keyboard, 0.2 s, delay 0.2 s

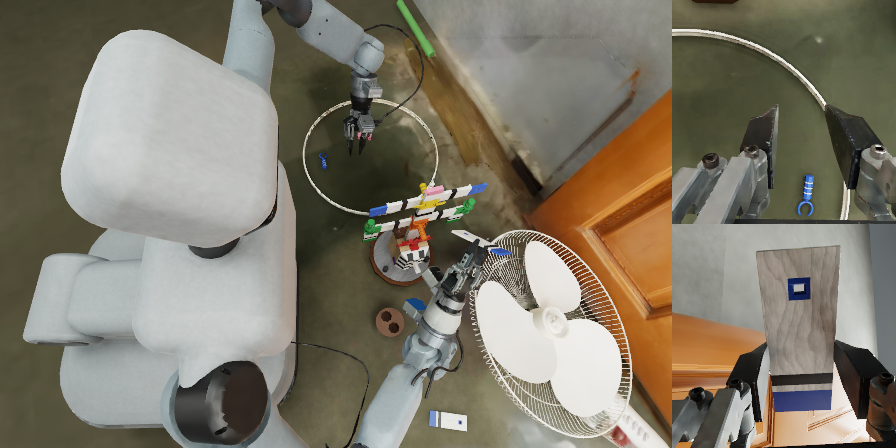R 291 723 253, 32 -68 66, -77 -59 -24, 41. L 62 1049 679, -7 87 -49, -94 -22 -25, 30. Camera 1290, 0 93 38, 100 0 0

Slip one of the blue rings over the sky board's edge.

R> x41 L> a8 f14 w8 i2 x1
